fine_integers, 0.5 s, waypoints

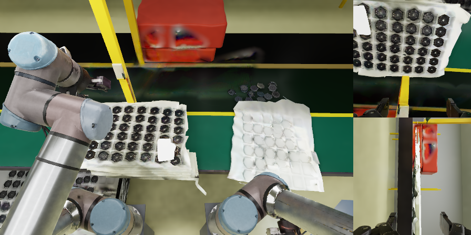R 120 -460 10, 100 1 0, 0 0 100, 68. L 373 272 430, 48 1 -88, -1 100 1, 87. Camera -113 -16 953, 57 0 -82, -2 -100 -1
11991,-45995,951,12028,12148,12213,6798,37284,27173,43028,-63,26447,88,8707

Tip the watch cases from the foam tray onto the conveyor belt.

7222,-45886,2233,12041,12165,12201,8757,37284,27173,43029,-63,26447,89,8709
